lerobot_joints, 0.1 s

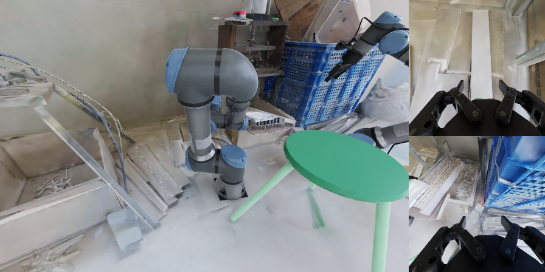R joints -62 -46 -110 -89 87 2, 302 -319 430, 40 14 -90, 40 -92 3, 87. L joints 71 -106 152 -158 -75 -32, 387 385 86, 42 11 -90, 25 -97 0, 88. Camera -537 519 667, 83 -12 -54, -15 -99 0
{"right_j1.pos": -62.2, "right_j2.pos": -45.9, "right_j3.pos": -109.8, "right_j4.pos": -89.2, "right_j5.pos": 86.8, "right_j6.pos": 2.2, "right_grip.pos": 99, "left_j1.pos": 71.1, "left_j2.pos": -106.2, "left_j3.pos": 152.2, "left_j4.pos": -158.0, "left_j5.pos": -75.5, "left_j6.pos": -31.7, "left_grip.pos": 100}

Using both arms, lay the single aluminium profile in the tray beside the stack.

{"right_j1.pos": -58.8, "right_j2.pos": -45.5, "right_j3.pos": -109.4, "right_j4.pos": -90.7, "right_j5.pos": 85.8, "right_j6.pos": 4.4, "right_grip.pos": 100, "left_j1.pos": 70.9, "left_j2.pos": -103.2, "left_j3.pos": 153.4, "left_j4.pos": -162.6, "left_j5.pos": -75.3, "left_j6.pos": -31.8, "left_grip.pos": 100}
